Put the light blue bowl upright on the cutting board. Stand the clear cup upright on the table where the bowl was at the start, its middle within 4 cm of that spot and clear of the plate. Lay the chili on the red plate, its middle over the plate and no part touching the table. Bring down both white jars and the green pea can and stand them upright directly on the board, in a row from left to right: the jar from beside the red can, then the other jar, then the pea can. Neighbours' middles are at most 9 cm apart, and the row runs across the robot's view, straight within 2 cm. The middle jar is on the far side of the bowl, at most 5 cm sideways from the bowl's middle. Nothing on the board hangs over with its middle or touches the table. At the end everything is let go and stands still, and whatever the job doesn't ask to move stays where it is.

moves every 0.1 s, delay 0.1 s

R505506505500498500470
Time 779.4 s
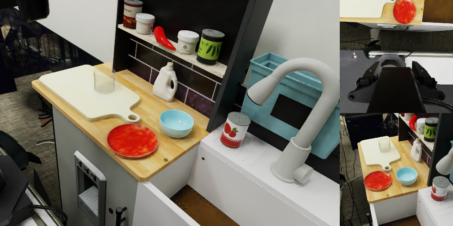C534 R464525318511599506423505564056

R514510511500498498471
R526523520498493498484
R534533527497489498500
R540542531494487498500
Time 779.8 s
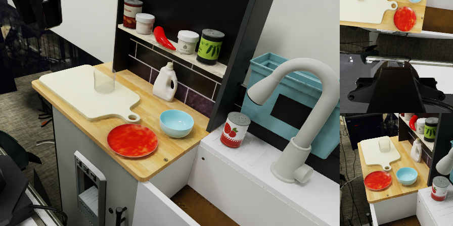C534 R471532325514599508417508555027

R544545534494485498500
R545547536494485499500
R546546536493485499500
R546548536493485499500
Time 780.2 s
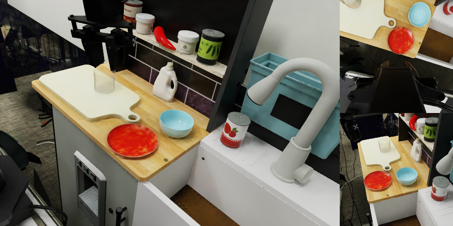C534 R488550338516599503406514532027

R545550535493485499500
R539543530494488499500
R534538526496490499500
R525527518497493499500
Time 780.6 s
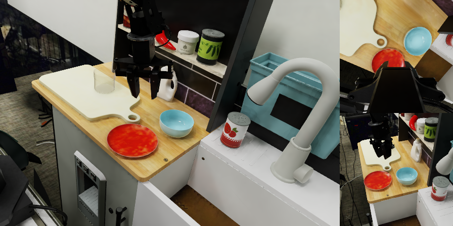C534 R502566350518598500402518511027

R518519512498496499500
R511510507
R507504504
R507502503
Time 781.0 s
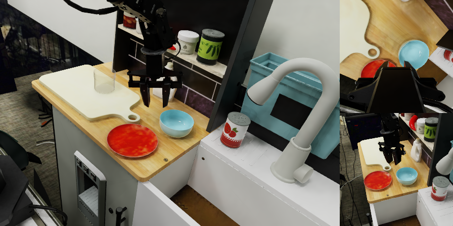C534 R505570352517598498402517507027

R507503503
R507503503
R506502502
R504502501
R504500501
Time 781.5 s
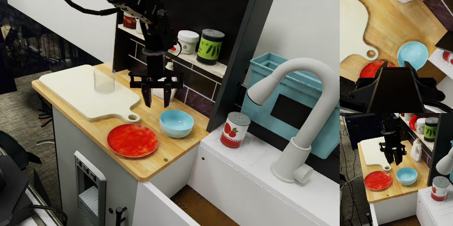C534 R506570353518598498402518506027

R502501500
hold
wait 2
R502508497500501501500
R504515494
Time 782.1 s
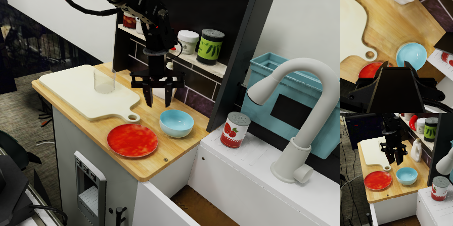C534 R507571354519598499402519506027

R504523494
R505526496
R503524496
R502519496
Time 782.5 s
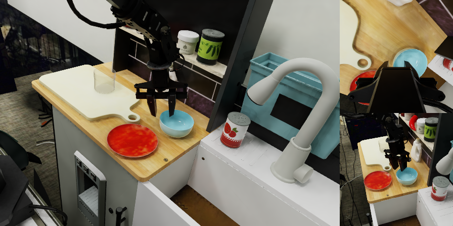C534 R509579354520598501402520507027

R501510497
R499504497
R499501498
R499500498
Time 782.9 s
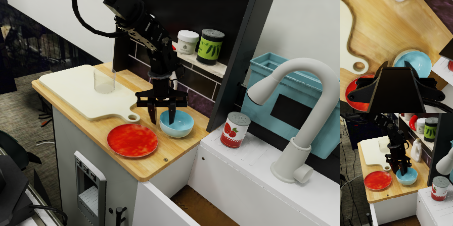C534 R510581354520598501402520507027

R499501498
R499501498
hold
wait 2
R500499500500500500473
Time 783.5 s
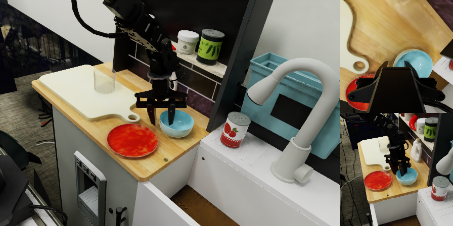C534 R510581354519598500402519507027

R500500500500500500473
R501500500500500500487
hold
hold
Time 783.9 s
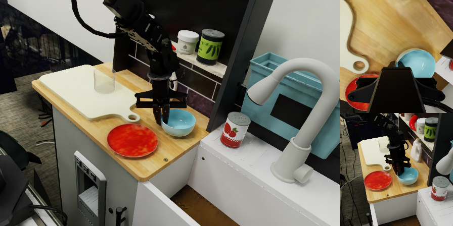C534 R510581354519598500402519506005

hold
R500488500
R501477501
R501475501
R502477501
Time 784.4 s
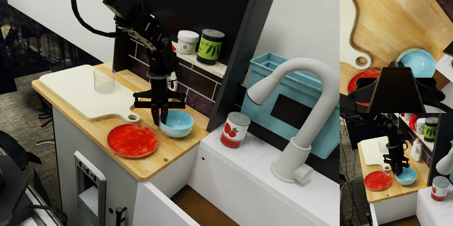C534 R509579352517598497402517504005

R501485501
R501493501
R500496501
R500496501
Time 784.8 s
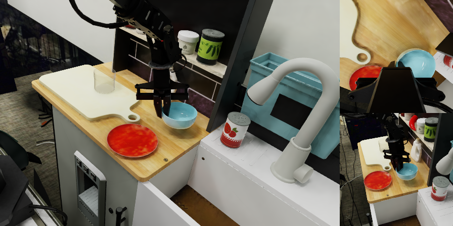C534 R509576353518598498402518504005

R500496501
R500496501
R500497500
R500498500
R499500500
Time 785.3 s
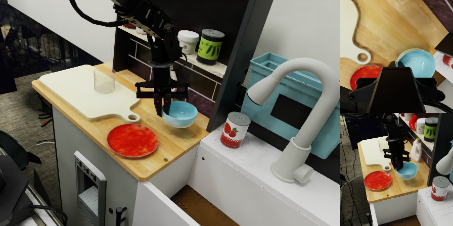C534 R509575353518598498402518505005

R500499500
hold
R491499503500498500496
R483498504500497500496
R469493508501492500496
R458489511501488501496
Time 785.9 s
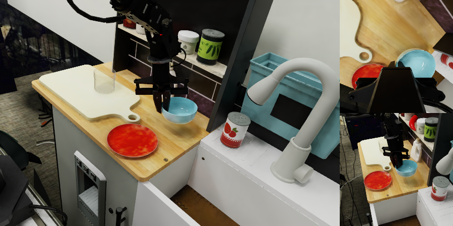C534 R505573353519598500402519502005

R447484515502483501496
R440481516502480501496
R437481516501477501496
R437481516501476501496
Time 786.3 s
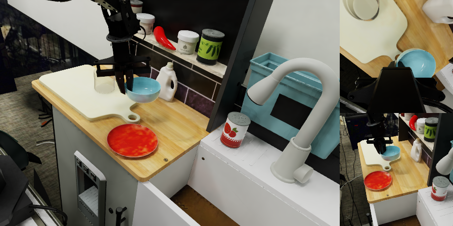C534 R483566359516598506404517479005

R438480517501475501496
R438479518501474501496
R444491517501476502496
R450504516501478502496
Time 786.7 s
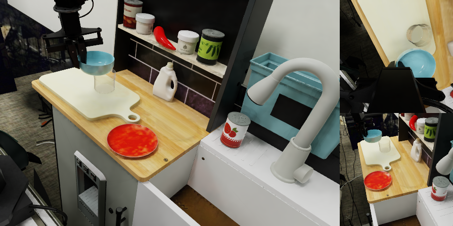C534 R460560364511599510415514449005

R468524512500485501496
R481541508499491500496
R491545506498496500496
R496545502497499500496
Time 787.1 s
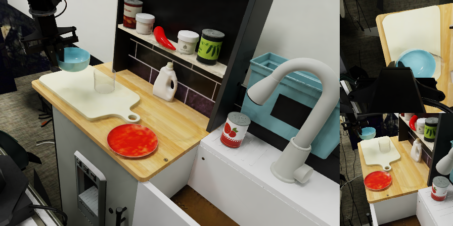C534 R452569369508598515423516438005

R498532502
R498522499
R499511499
R499507499
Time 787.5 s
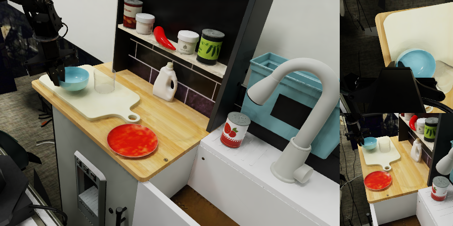C534 R451577370508599514423515438005

R499505499
R499504499
R499504500
R499504500
R499503500
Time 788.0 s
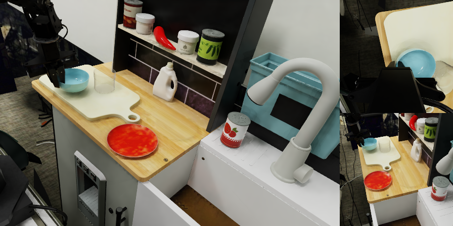C534 R451577370508599514423515438005

hold
hold
hold
hold
R499500500500500500523
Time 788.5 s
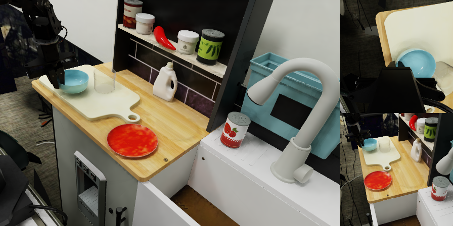C534 R451578370508599514423515438005

R500500500500500500523
R500490500500500500515
R499481500
R504472500499498500500
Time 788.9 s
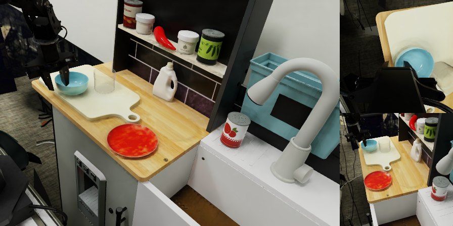C534 R451578368508599511423513437025

R509467498498495500500
R520475504499491501500
R528487507497488502500
R536495507494487502500
